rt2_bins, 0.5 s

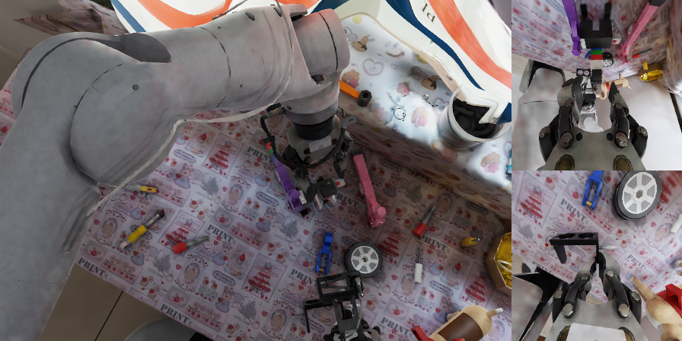R 240 -98 50, 29 22 -93, 61 -79 0, 4. L 419 46 174, -33 -38 -87, 74 -67 1, 44. Camera 202 52 1030, 20 11 -97, 46 -89 0

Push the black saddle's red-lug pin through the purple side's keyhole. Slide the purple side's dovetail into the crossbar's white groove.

0 128 128 128 128 128 128 255 125 125 120 128 128 128 162
